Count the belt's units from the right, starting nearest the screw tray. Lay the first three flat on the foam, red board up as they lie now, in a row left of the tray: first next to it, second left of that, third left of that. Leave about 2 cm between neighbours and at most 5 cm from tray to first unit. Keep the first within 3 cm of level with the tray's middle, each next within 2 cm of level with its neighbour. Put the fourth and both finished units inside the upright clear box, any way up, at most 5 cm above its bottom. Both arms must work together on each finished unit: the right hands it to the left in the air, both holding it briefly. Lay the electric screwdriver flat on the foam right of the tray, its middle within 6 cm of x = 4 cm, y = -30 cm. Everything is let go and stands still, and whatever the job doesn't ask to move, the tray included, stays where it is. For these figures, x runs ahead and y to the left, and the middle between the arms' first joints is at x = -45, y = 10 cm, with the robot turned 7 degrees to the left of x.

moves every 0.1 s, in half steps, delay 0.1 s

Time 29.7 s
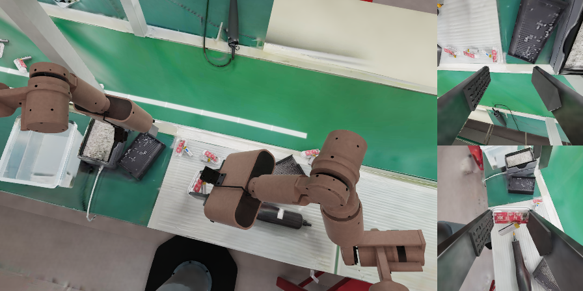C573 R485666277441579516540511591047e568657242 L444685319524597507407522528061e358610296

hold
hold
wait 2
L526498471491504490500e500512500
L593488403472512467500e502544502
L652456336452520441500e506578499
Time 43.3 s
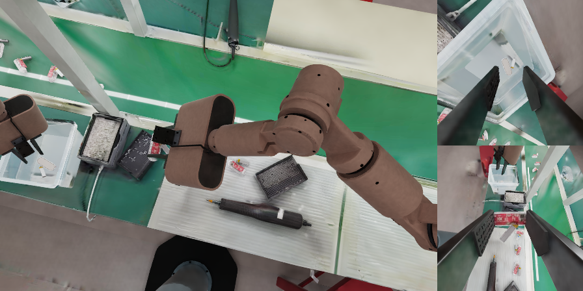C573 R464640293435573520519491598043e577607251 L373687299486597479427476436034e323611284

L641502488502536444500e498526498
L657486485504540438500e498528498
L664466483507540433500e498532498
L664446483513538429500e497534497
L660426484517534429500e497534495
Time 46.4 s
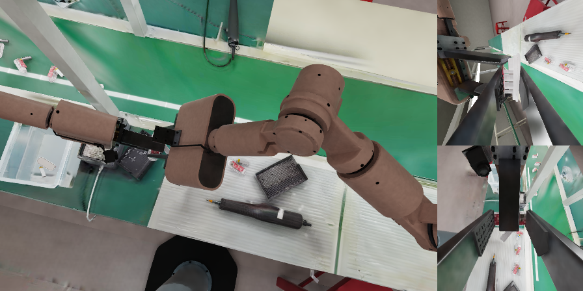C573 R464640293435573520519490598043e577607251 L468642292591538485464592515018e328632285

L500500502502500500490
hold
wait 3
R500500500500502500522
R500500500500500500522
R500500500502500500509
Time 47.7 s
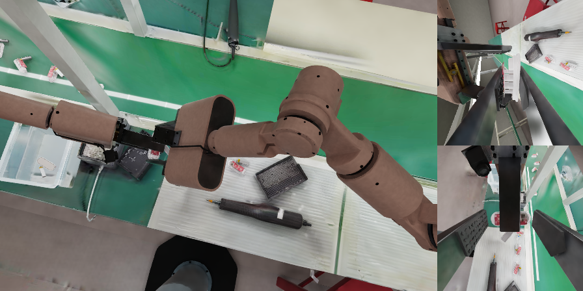C573 R466639292435573520520490598064e579606250 L467642292591538485464592516018e328632285

R574414481 L440434507
R576414481 L441434509
R545450490 L467462508
R512484499 L491488504
hold
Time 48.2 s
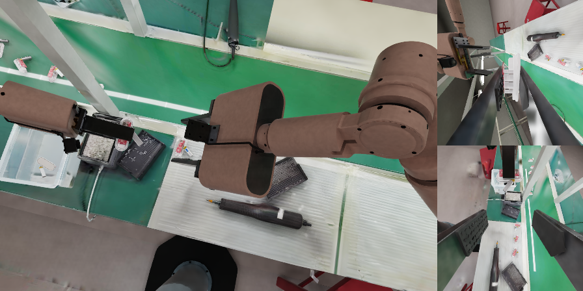C573 R480622288435573521520490597064e589597246 L456628293592538486465592516018e321627282

hold
R525548501496502491500e506516501
R587666497486508466500e526556496
R662788471477514442500e549600489
R613696474485510460500e535570490
R636704440482506455500e537578481
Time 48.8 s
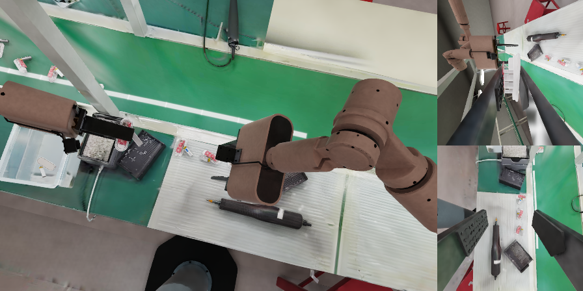C573 R500658286457589516524494597064e594609244 L456628293591538485465592516018e321627282

R697762392475506436500e550606466
R633674417482504457500e533574474
R603620421487500468500e525558476
R594600427489498472500e523548476
R551554456493500485500e511528485
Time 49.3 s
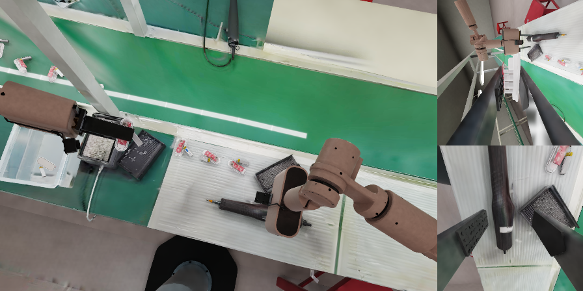C573 R535703266495600503526499597064e602627239 L456628293591538485465592516018e321627282

R510510491
hold
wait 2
L496506501498500502490e500502500
L484524502494496510490e497508497
L465546508489492517490e494518493
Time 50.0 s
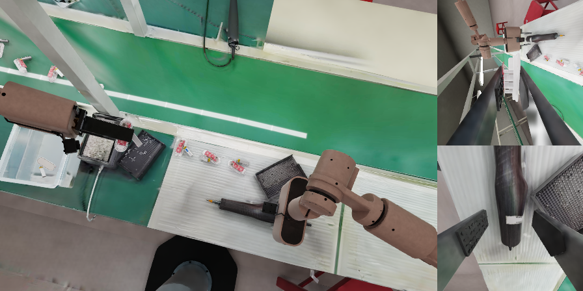C573 R539708262499600501526499597064e604630237 L455630293591539485463592515018e321627282

L446566514487488525490e489528488
L429582522485480532490e488534484
L412594530481472535490e483540479
L391602537478464540490e482544473
L375604545479456542490e481544471
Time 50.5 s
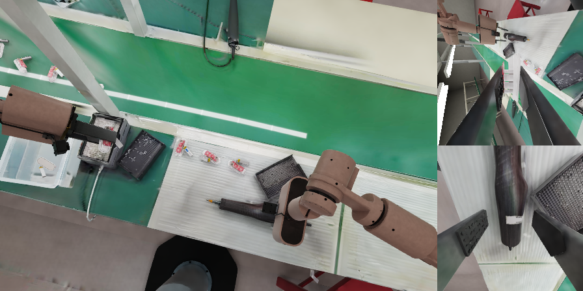C573 R539708262499600501526499597064e604630237 L436650299579561494438578491018e318635278

L363598547481448541490e481544470
L352592544480444539490e480540468
L351578538481442535490e480538468
L353566529483442533490e485532471
L361554519484446530490e486528473
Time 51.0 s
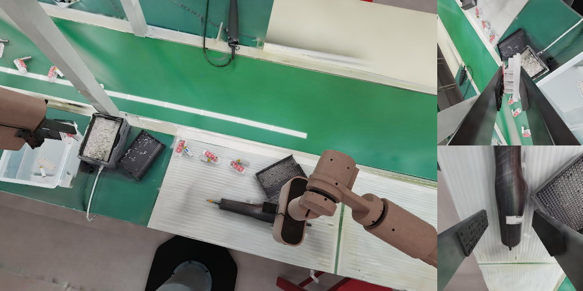C573 R539708262499600501526499597064e604630237 L399673310550586512432547443018e313645270

L383540510489452523490e488522476
L413526503493464516490e489518480
L449516501496480509490e493510489
L482506500498492502490e499502496
L496502499
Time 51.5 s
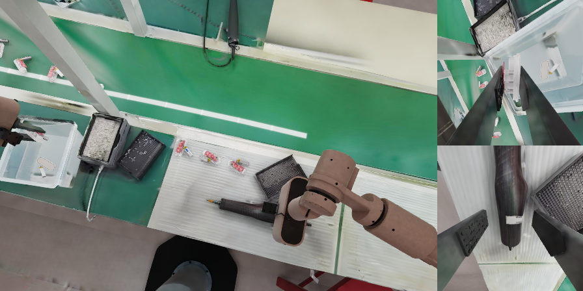C573 R539708262499600501526499597064e604630237 L376681312530594518449532420018e311650265

hold
hold
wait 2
L503516503498502502490e502506500
L506560507499510504490e503524485
L505610505501520506490e500546463
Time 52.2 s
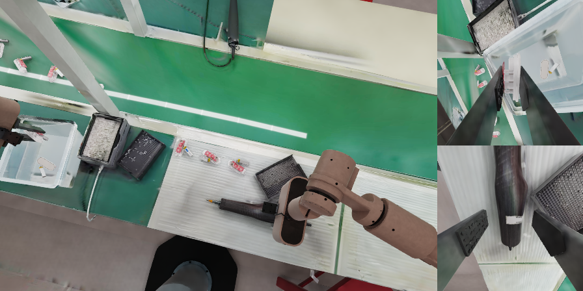C573 R539708262499600501526499597064e604630237 L375684313529594518448532421018e311652264

L499640496500522508490e499556451
L493636489500520510490e499550451
L495596485500514508490e498532466
L497540488498506502490e499514486
L499510494
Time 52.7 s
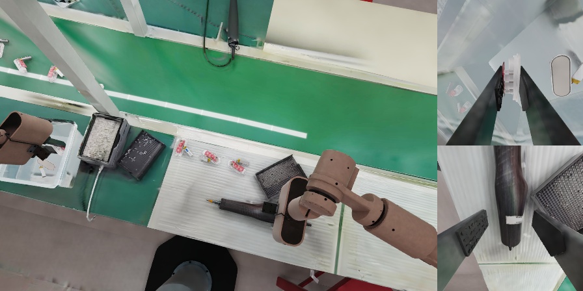C573 R539708262499600501526499597064e604630237 L375712312526596514433528431018e310662254

hold
hold
hold
R500512500500500500515
R500524500500500500515
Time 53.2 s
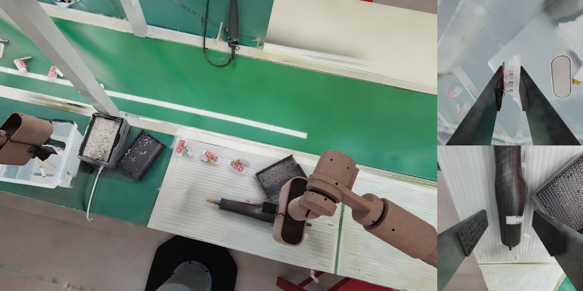C573 R539708262499600501526499597069e604630237 L375712312526596514433528432018e310662254

R502528500500500500505
R502528500
R502530500
R502530500498502498500
R500518498e498498502 Le511510502
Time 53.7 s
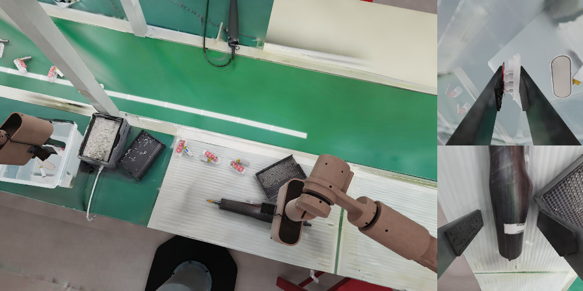C573 R539715262500600501526499597079e604634236 L375712312526595514433528432018e310663254

R500512498e500492502 Le511512502
R500514500
R500510500500500500460 L500500500500500500517
R500502500500500500460 L500500500500500502517
R500500500500500500473 L500500500500500500507
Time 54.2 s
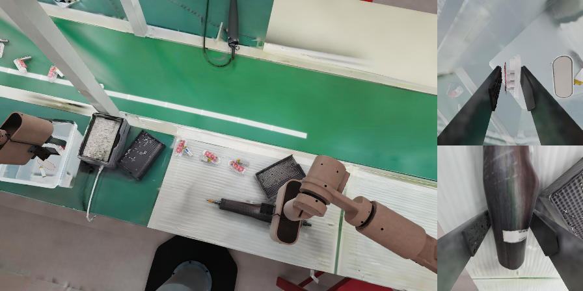C573 R539718262500600500527500596056e604634236 L375712312527595514433529432026e311664254

R500500500500500500479
R500500500500500500479
R500500500500500500479
R500472500 L488458494
R500444500 L477414487
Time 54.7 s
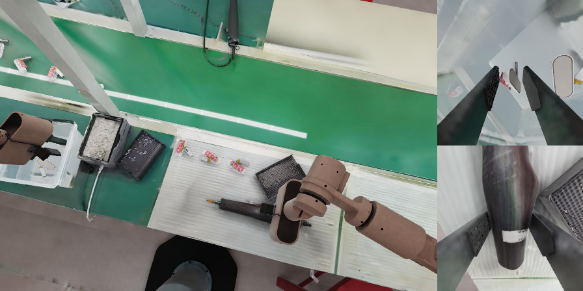C573 R539717262500600500527500596051e604633236 L375711311526595514433528432034e311663255

R500432502 L485406495
R499432504 L497416503
R499432504 L501420504502500500528
R498432502 L501420504502500500528
R500460502e503464503 L501452504502500500509
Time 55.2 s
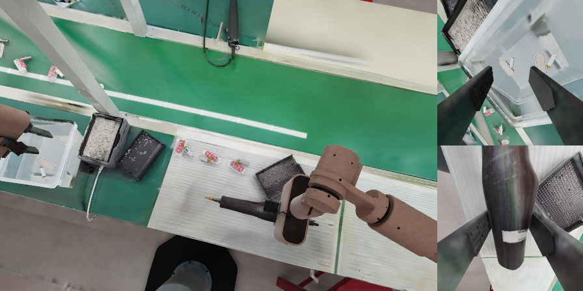C573 R539701262500600500527500596051e604625238 L372690310526596514433528431057e311655262

R500488502e504480499 L501484504e510500510
Le507506505
hold
hold
hold
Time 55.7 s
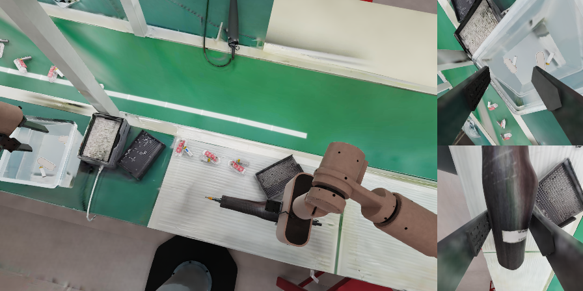C573 R539698262501600500526500596051e605621237 L372685311526595515433529432062e312653265

R513502505500504500490e512498491
R557510516500512500490e539492473
R614518523498522498490e573484442
R665524522496534499490e594476415
R700526512498540498490e602472391
R718524496500544498490e598472373
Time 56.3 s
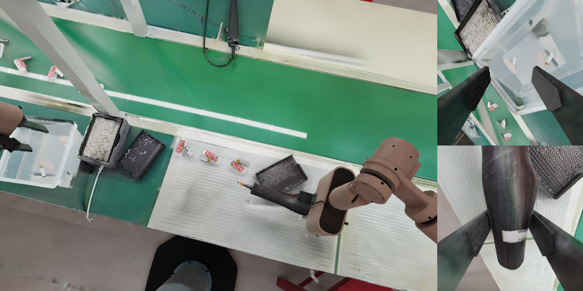C573 R565702266501600499542501591051e619617225 L372685311526595515433529432062e312653265

R720520477502546500490e586474366
R699516463502542500490e568478374
R659512458502534500490e546484395
R598506470502520500490e526492433
R538502485502508500490e510496471
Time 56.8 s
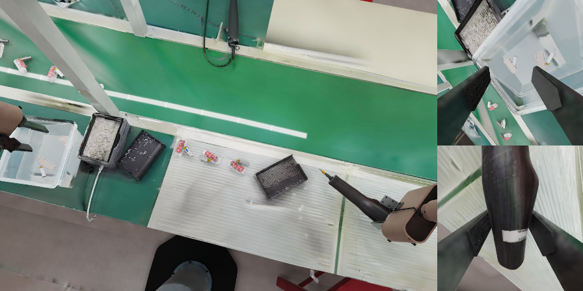C573 R611706261501600500569500572051e636612197 L372685311526595515433529432062e312653265

R507500496
hold
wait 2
L501500504e503500503
L505500515497496497500e508500506
L511496532496490491500e512502509
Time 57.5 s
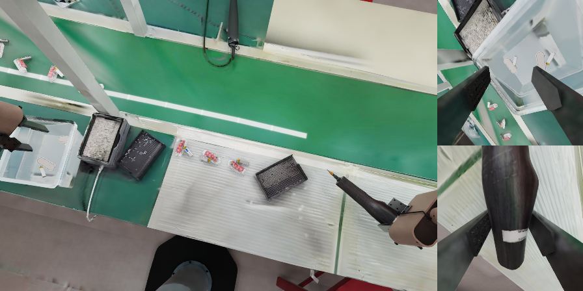C573 R616706259501600500571499570051e638612194 L372686311527595514434529431062e313654265

L517494549497486486500e515504513
L520496561496482482500e520504516
L520498571493478479500e527506519
L522498579491476477500e532504523
L521504585488474476500e534504525
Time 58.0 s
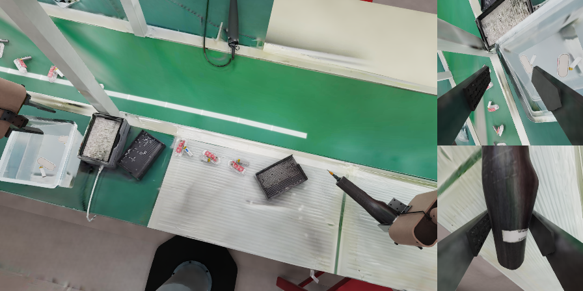C573 R616706259501600500571499570051e638612194 L377685326538591514451533420062e318655269

L520510588488472476500e537504527
L518518586486472476500e539504526
L517524582486472476500e541502526
L515532577485472479500e541500526
L516542568483474481500e543498525
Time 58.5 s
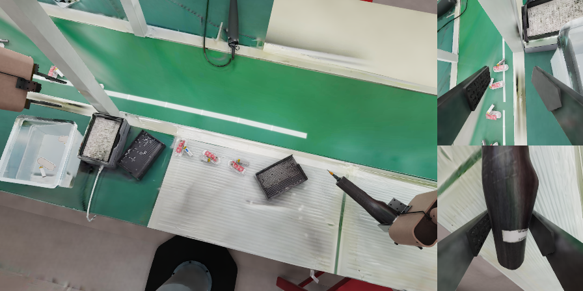C573 R616706259501600500571499570051e638611194 L381690348553583516480531407062e328656276

L517546558481476482500e543498525
L519550547482480484500e540496522
L518552535483482487500e535496519
L518552525484484491500e532498515
L517546519486486493500e528498514
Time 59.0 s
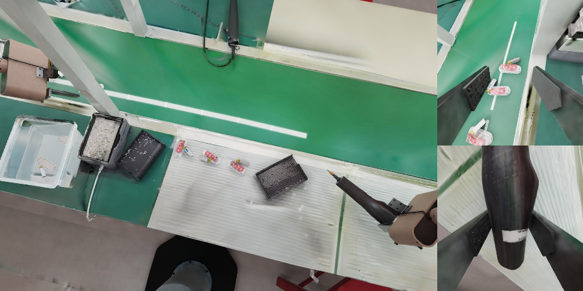C573 R616706259501600500571499570051e638611194 L385703361561578515503516401062e338655281

L515538511488490494500e523498509
L512528506493494495500e516498507
L509516504495496497500e509500504
L504506501e504500501
hold
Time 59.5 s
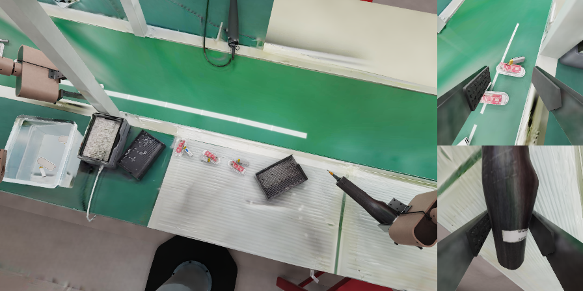C573 R616706259501600500571499570051e638612194 L388711363563576513511508401062e342654283

hold
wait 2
R500512500 L506506501500500500508
R500524500 L511512502500500500508
R500528500 L515514501
R500530498 L515514501
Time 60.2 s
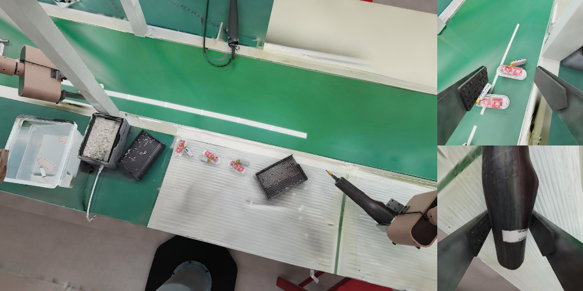C573 R616709259501600501571499570051e638612194 L389711364564576514511508401069e343654284

R500530498 L515514501
R500530498 L515516503
R500528500 L515516503
R500522500 L513514501
R500516498 L511512502
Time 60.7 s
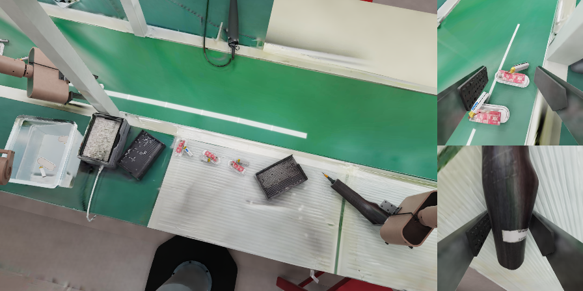C573 R615717259501600501571499570051e637615195 L393715365564576514511508401069e346655284

R500508498500500500515 L506508501500500500460
R500502500500500500515 L502502500500500500460
R502500500500500500507 L500500500500500500484
L500500500500500500485
L500500498500500500485
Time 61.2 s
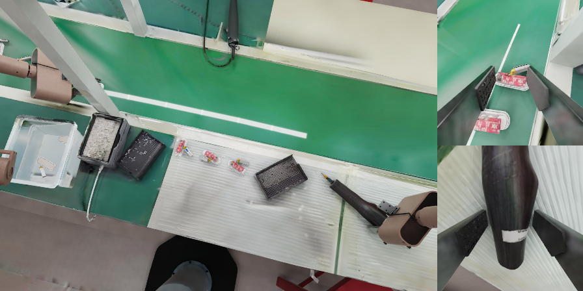C573 R615718259501600501571499570065e637616195 L395716365564576514512509401045e347655284

L498502498500500500485
R500462500 L489474498
R500424500 L481444496
R501410504 L474436496
R501408504 L475432498
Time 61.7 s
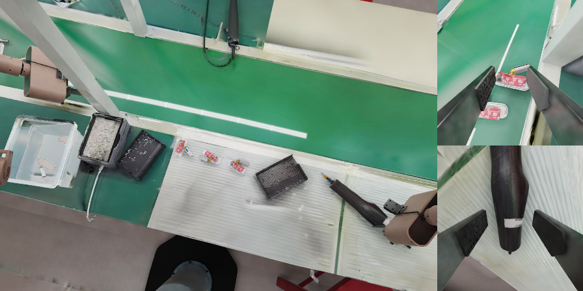C573 R615711259500600500571499570065e638613194 L393712364564576513511508401045e345655284

R501446504 L485458499
R501484504 L494486501
hold
hold
hold
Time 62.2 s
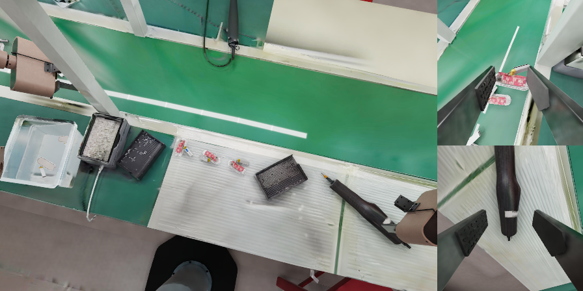C573 R615699260500600501571499570065e638609193 L390703364563576514511509401045e342652284

L500496498502500500490e498502498
L497484495504504501490e491502496
L495468487507508505490e485496495
L493454479510512506490e478496493
L491448469510516508490e471496490
L488444456510518510490e466494487
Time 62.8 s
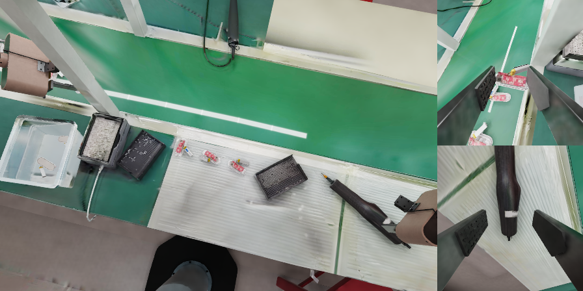C573 R615699260500600501571499570065e638609193 L389695360562577514504515401045e338652283

L489444441513522511490e462498484
L488452427514526515490e459496481
L487460415513528520490e457494481
L483472405509530523490e459490481
L479484398508532525490e459490481
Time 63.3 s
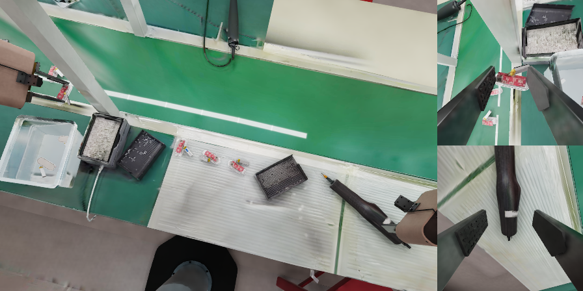C573 R615699260500600501571499570065e638609193 L386682342554584509479524405045e328651279

L475492397506530525490e460492478
L471500398506530525490e463492480
L466506405504526526490e466492479
L465510418503522524490e471492482
L470510431502520520490e476494485
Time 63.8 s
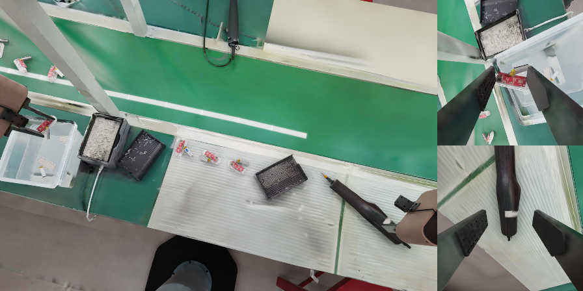C573 R615699260500600501571499570065e638609193 L380681318536593502452521415045e320649274

L476508448501514514490e483496489
L485504471500508508490e490498494
L493502489e498498498
hold
hold
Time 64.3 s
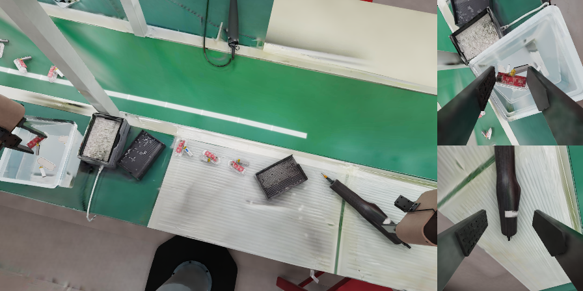C573 R615699260500600501571499570065e638609193 L375683307525597499440515421045e316648272

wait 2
L502516502e498508492
L505558505e493528477
L505606505e488550458
L500632498e485558444
L493628487e485552442
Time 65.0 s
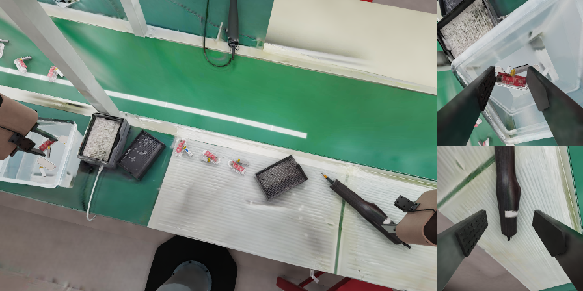C573 R615699260500600501571499570065e638609193 L376697308526597500440516421045e315654267

L491588486e488534458
L494536491e494514481
L499510496
hold
hold
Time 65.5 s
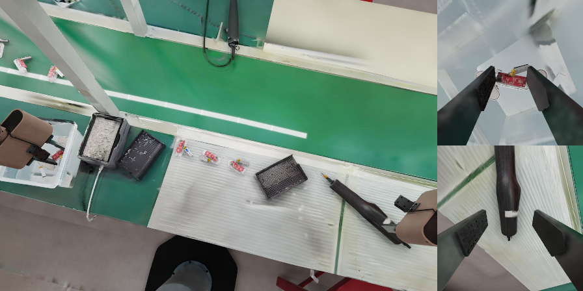C573 R615699260500600501571499570065e638609193 L374712306525597499440514421045e313660259

hold
L500500500502500500517
L500500500502500500517
L500500500500500500508
hold
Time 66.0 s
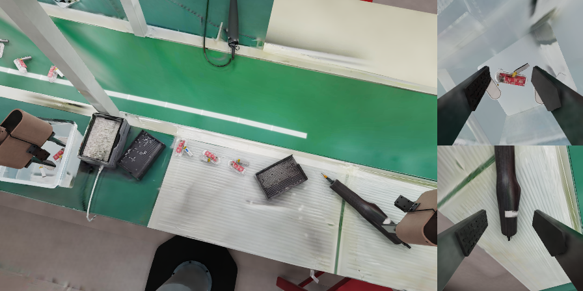C573 R615699260500600501571499570065e638609193 L374712306525597499441515421061e313660259

hold
hold
L488456501
L478412501
L485408505
L497418507
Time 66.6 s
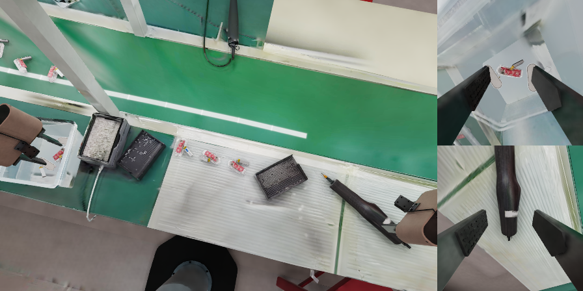C573 R615699260500600501571499570065e638609193 L372704306525597499440514421061e312657261

L501424504
L500424502
L500456502
L501488504
hold
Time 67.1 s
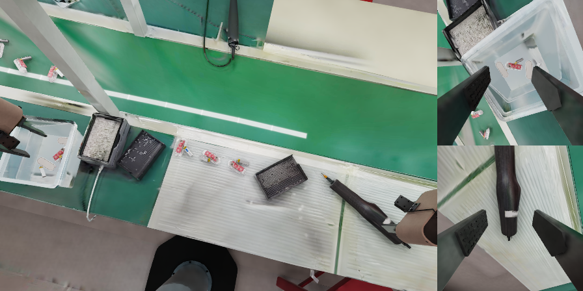C573 R615699260500600501571499570065e638609193 L371685307525597500441516421061e313649268

hold
hold
hold
hold
hold
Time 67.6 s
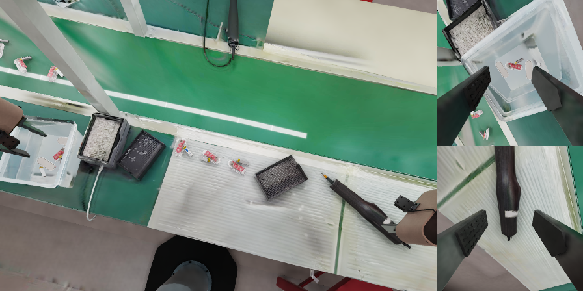C573 R615699260500600501571499570065e638609193 L371685307525597500441516421061e313649268

hold
hold
hold
hold
hold
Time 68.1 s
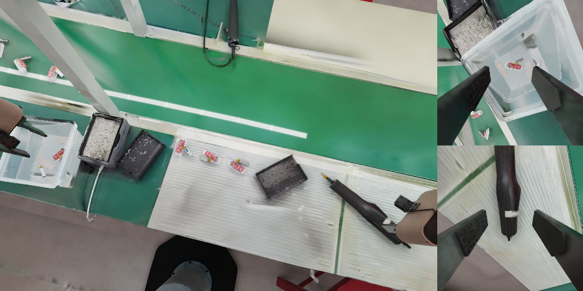C573 R615699260500600501571499570065e638609193 L371685307525597500441516421061e313649268

hold
hold
hold
hold
hold
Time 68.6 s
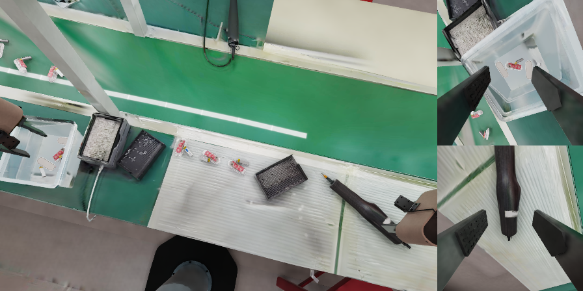C573 R615699260500600501571499570065e638609193 L371685307525597500441516421061e313649268

done
